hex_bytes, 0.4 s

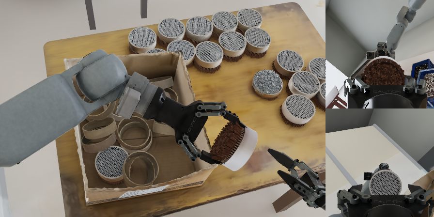R 247 589 246, -84 -28 46, 17 68 72, 101. L 178 583 268, 90 23 -36, -42 67 -61, 81. Camera 870, 5 86 51, 100 -6 0

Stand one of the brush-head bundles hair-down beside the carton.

80E7DA81684780D85400083A7D785385784E7BC99F
